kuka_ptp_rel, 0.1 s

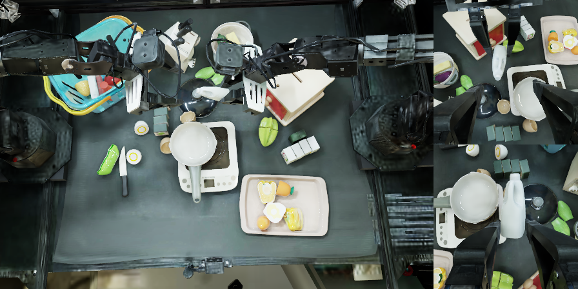R joints -14 -7 29 20 27 -23, 62 -34 185, -1 66 -75, 100 -5 -5, 27. L joints 11 -20 32 -17 28 23, 51 61 255, 1 -78 -63, -100 0 -1, 61. Camera -257 -11 935, 26 0 -97, -3 -100 0

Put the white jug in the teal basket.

R: PTP_REL {A1 0.45, A2 -1.47, A3 1.61, A4 2.95, A5 -2.70, A6 -4.06}
R: GRIP(0.2)
L: PTP_REL {A1 0.07, A2 0.02, A3 0.04, A4 -0.11, A5 0.05, A6 0.40}
L: GRIP(61.2)
